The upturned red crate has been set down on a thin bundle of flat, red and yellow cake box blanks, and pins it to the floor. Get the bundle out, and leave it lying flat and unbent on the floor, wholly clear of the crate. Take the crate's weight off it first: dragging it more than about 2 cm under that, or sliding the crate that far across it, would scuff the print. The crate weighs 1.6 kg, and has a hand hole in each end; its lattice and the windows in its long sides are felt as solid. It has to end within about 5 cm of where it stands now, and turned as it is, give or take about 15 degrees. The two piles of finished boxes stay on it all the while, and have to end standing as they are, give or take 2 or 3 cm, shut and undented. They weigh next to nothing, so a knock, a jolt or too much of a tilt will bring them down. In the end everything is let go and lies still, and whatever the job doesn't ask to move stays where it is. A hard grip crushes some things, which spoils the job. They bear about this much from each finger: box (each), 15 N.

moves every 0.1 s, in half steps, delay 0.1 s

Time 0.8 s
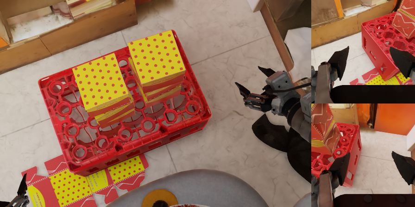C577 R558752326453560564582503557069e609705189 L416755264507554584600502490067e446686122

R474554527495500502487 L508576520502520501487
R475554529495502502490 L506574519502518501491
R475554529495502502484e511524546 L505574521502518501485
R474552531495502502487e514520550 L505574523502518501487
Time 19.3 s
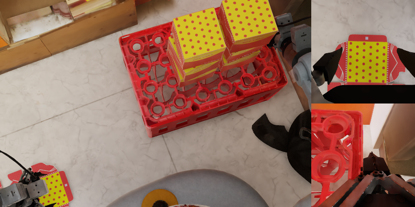C577 R585795381481567572595493532000e621714244 L422824253537591517540500408090e407704168

hold
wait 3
R497500497
R493500495
R484502492
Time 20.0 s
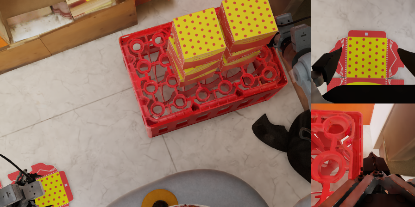C577 R585795381481566572595493532000e621714244 L421824253537591516540500408091e407703168

R474504489497498501500
R462504482497496503500
R451506476496494505500
R434510470497492509500
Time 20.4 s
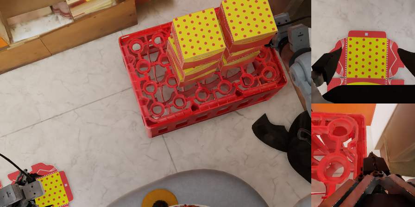C577 R583794381481566572595493532000e621714244 L421824253537591516540500408091e407703168

R425512465495490509500
R419514459495490509500
R415514457493490508500
R414514455492490510500
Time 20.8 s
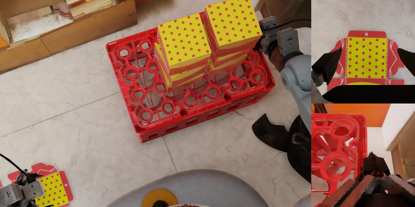C577 R572793377475566571593496536000e619716242 L421824253537591516540500408091e407703168

R412512456494490511500
R410510455495490509500
R410510455495490509500
R410508455495490509500e491506497
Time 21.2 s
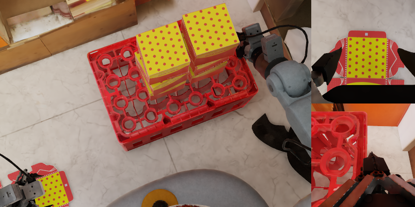C577 R558794371469566568591501540000e617718241 L421824253537591516540500408091e407703168

R413508459495490509500e491506501
R411508458493488508500
R412508456492488510500
R415508457494490511500
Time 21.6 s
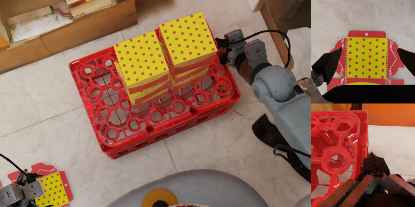C577 R544794366463566565589506545000e615719241 L421824253537591516540500408091e407703168

R425508461495492509500
R438508465495492507500
R447508469496492505500
R455508471496494505500
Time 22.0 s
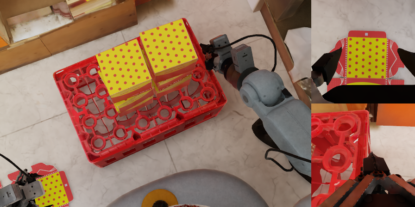C577 R534794362458565563587510549000e612721240 L421824253537591516540500408091e407703168

R457508472494496504500
R462508474494496504500e503498510
R466508477497494503500e507496511
R473508480497494501500
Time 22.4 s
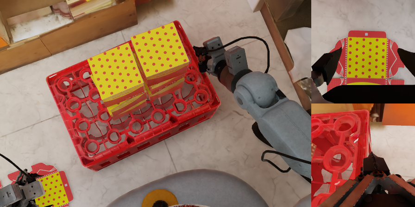C577 R529794360456565561586512550000e612721241 L421824253537591516540500408091e407703168

R477508481
R475508481497496503500
R471508479496496505500
R472508477496496505500e504498508
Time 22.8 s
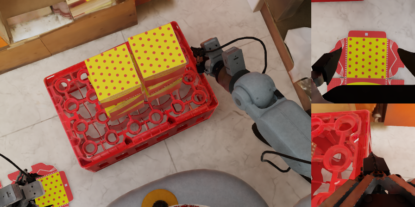C577 R527794359455565561585511551000e612721242 L421824253537591516540500408091e407703168

R476508479497496503500e507496509
R483508483
R484508484
R486508485
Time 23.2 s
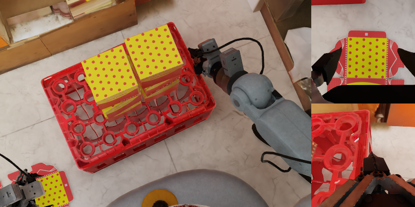C577 R525794358454565561585512551000e613720243 L421824253537591516540500408091e407703168

R486508485
R486508485
R486508485
R486508485
R486508485
R486508485
R486508485
R486508485
R486508485
R486508485
R481508481
R477508475
R474508472
R470508470495498502500
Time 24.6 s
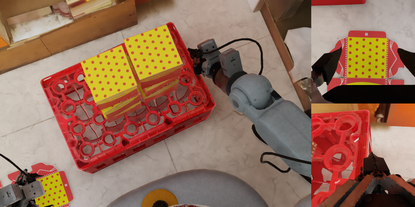C577 R525794358454565561585512551000e613720243 L421824253537591516540500408091e407703168

R492506480
R513504492e523484508
R542490500497498501540e540472508
R562474509500498500540
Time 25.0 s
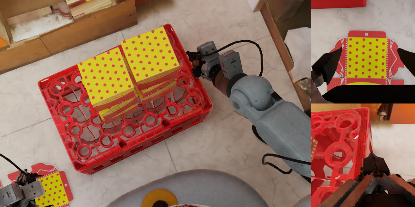C577 R525794356453565559584514552002e615719243 L421824253537591516540500408091e407703168

R562466511500500500534
R564440505501500498540
R565418495500500500540
R551422495502500501540
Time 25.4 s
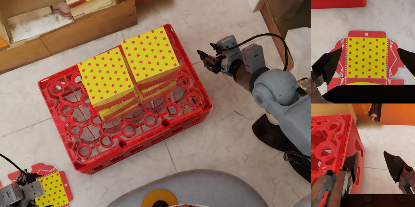C577 R538785357453566559584514552052e624711242 L421824253537591516540500408091e407703168

R531440490502498501532
R512470491500498500520e527470501
R504490499500500500510e514482507
hold
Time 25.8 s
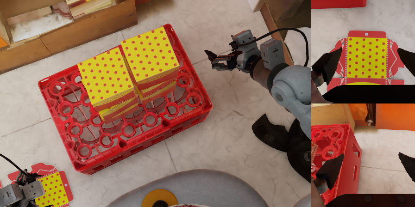C577 R544775356453566559584514552090e632704240 L421824253537591516540500408091e407703168

hold
hold
hold
hold
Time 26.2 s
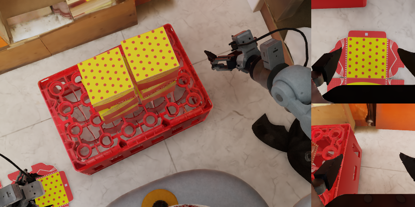C577 R544775356453566559584514552091e632703241 L421824253537591516540500408091e407703168

hold
hold
hold
hold
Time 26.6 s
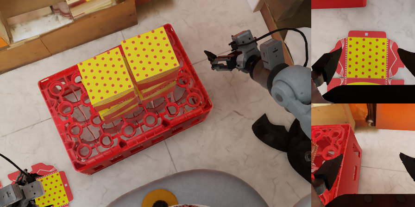C577 R544775356452565559584514552091e632703241 L421824253537591516540500408091e407703168

hold
hold
hold
hold
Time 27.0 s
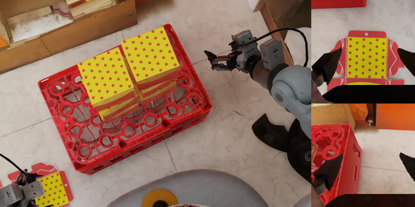C577 R544775356453565559584514552091e632703241 L421824253537591516540500408091e407703168

done
